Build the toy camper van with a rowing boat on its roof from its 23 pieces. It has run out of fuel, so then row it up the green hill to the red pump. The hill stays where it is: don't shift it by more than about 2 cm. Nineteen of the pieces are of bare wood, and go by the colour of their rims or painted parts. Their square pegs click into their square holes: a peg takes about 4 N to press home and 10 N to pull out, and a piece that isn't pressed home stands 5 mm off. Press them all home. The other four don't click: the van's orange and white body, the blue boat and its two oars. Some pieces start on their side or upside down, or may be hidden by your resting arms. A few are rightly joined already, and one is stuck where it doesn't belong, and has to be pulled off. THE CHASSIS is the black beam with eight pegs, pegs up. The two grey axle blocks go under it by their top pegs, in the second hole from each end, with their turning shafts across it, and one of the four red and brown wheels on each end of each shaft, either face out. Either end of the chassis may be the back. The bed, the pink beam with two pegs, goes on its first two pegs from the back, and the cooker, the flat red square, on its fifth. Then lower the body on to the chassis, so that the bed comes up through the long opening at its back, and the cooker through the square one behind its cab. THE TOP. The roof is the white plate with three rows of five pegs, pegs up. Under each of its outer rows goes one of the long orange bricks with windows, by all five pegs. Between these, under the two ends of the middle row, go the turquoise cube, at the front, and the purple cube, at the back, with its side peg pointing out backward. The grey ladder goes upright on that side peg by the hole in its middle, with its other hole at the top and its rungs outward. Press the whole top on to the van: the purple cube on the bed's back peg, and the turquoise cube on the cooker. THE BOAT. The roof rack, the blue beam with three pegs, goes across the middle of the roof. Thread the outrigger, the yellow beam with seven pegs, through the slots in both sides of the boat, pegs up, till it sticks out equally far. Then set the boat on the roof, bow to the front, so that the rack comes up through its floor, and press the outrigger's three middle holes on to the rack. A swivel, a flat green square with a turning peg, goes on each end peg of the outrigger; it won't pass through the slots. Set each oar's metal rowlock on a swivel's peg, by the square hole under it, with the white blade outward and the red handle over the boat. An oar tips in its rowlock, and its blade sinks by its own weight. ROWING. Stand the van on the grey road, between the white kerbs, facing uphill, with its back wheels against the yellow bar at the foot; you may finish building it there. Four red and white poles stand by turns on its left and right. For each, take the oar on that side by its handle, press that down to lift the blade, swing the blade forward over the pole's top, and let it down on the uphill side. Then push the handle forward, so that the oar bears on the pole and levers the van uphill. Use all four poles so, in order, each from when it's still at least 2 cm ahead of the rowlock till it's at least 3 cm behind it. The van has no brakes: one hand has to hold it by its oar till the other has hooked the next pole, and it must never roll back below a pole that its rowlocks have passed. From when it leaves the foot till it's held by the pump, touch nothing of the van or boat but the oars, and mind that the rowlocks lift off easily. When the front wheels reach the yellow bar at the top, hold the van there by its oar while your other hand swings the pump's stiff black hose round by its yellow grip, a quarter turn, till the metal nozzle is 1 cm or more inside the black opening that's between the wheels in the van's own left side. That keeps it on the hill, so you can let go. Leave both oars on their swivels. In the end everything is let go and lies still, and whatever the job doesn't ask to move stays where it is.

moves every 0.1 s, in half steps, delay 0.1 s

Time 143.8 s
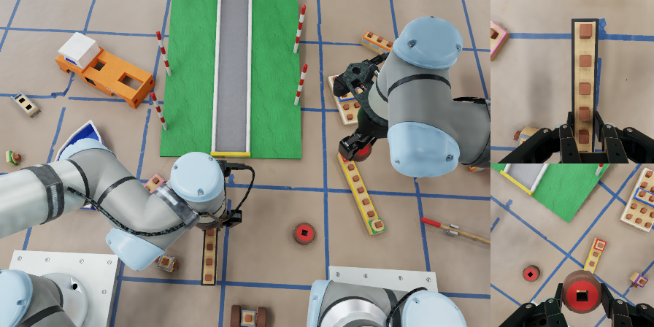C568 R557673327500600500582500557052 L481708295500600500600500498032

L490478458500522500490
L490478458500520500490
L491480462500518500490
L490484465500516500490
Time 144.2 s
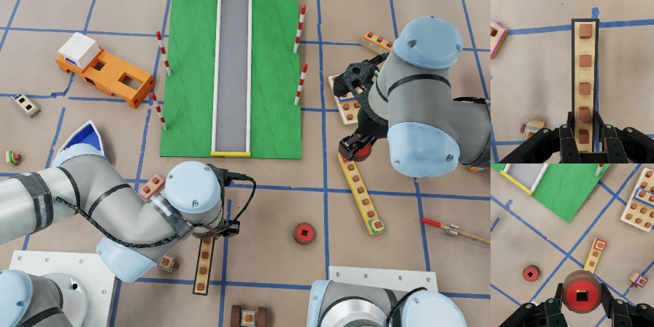C568 R557673327500600500582500557052 L480706290500600500599500489032

L493486469500516500490
L492490471502514499490
L493492473502514499490
L493492476500512500490
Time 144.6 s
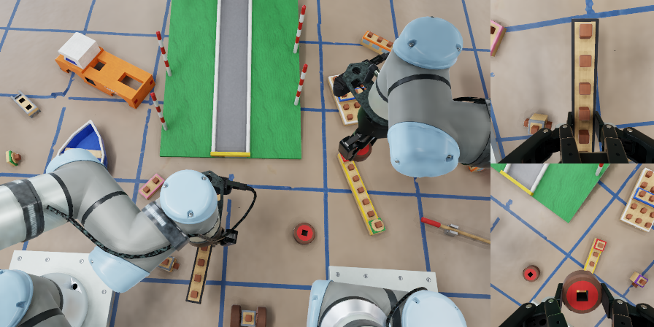C568 R557673327500600500582500557052 L479704286500600500599500483032

L493492476500510500490
L494494477500510500490
L495494479500508500490
L495494482500508500490
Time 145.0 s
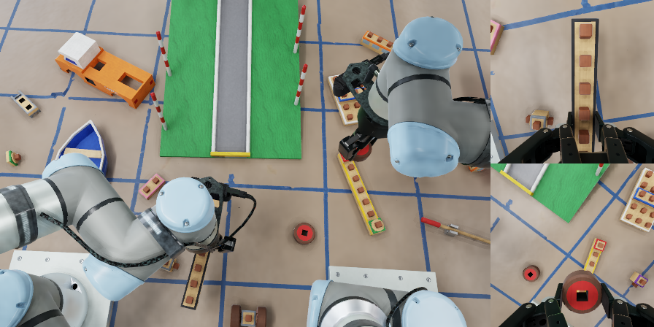C568 R557673327500600500582500557052 L478703283500600500598500478032

L496494483500508500490
L495496486500506500490
L496496488
L498498490500504500490
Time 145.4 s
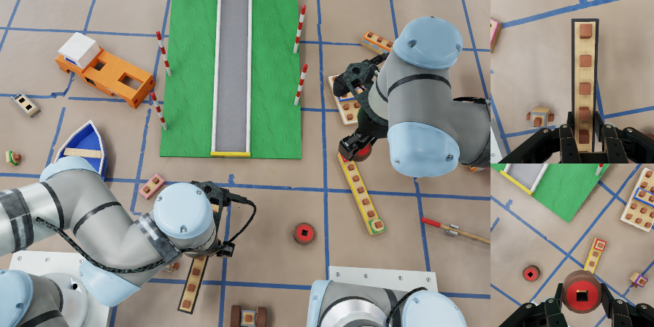C568 R557673327500600500582500557052 L478703281500600500597500475032

L499500491
L498502494500504500490
L498504494
L498504494
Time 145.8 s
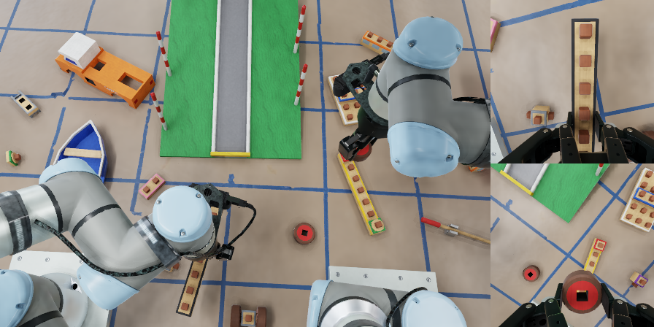C568 R557673327500600500582500557052 L477703280500600500597500474032

L498504494500504500490
L498504494
L498504494
L499504496502504499490
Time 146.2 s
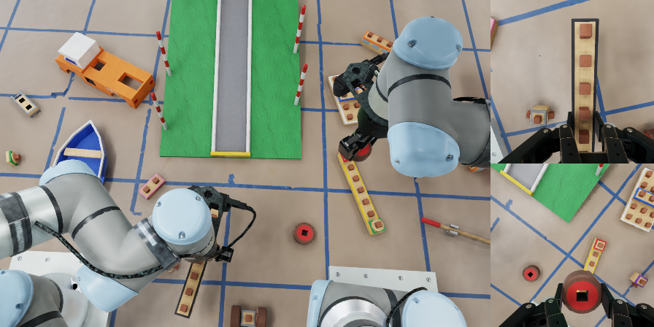C568 R557673327500600500582500557052 L477704279500600500596500473032

L499504496
L499504496
L499504496500504500490
L499502496
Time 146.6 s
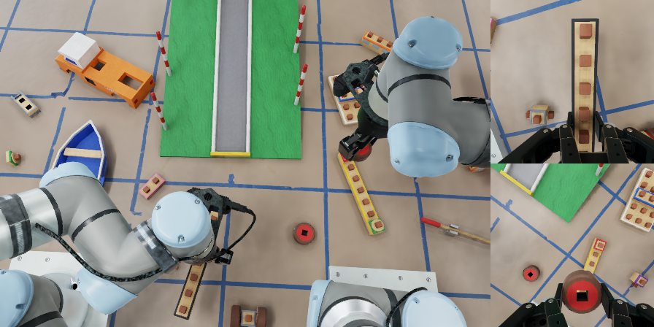C568 R557673327500600500582500557052 L477704278500600500596500472032

hold
hold
hold
hold
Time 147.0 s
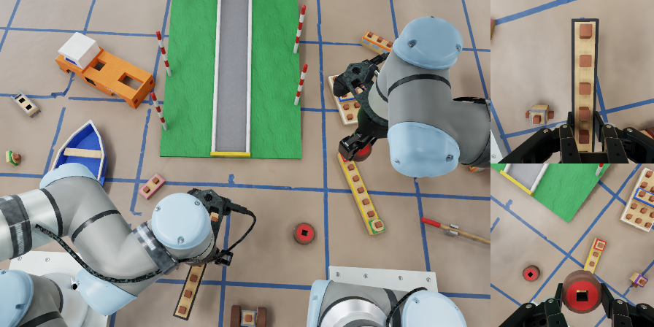C568 R557673327500600500582500557052 L477704278500600500596500470032

L491502508
L484502519
L477504526
L480502524
L478502528
L475504530
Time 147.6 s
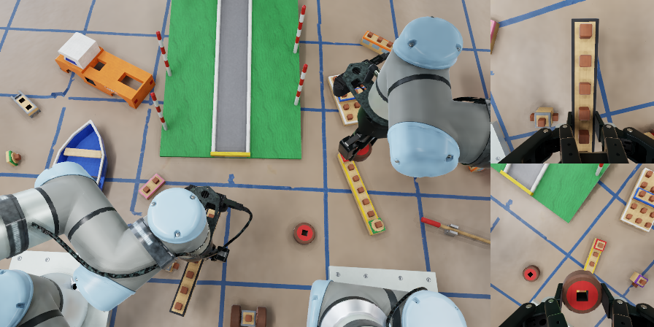C568 R557673327500600500582500557052 L475705280499600500595500470032

L472504534
L469504536
L472504534
L472504534
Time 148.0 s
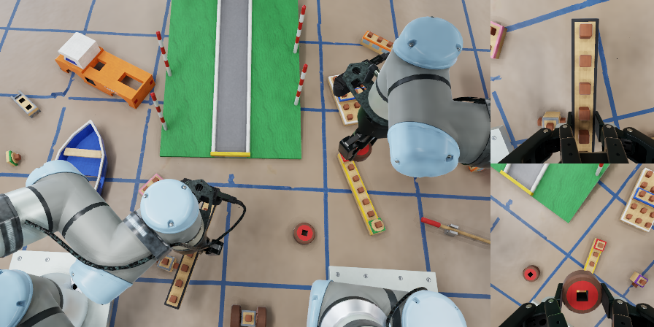C568 R557673327500600500582500557052 L472706284499600500595500470032

L472506534
L471506535
L471508535
L472506534
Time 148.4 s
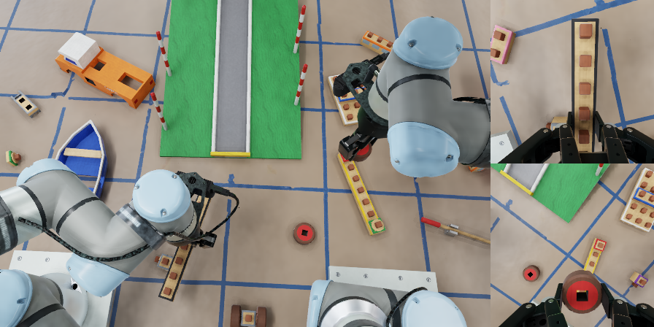C568 R557673327500600500582500557052 L468706287499600500595500470032

L478504525
L482506523
L483508521
L483508521
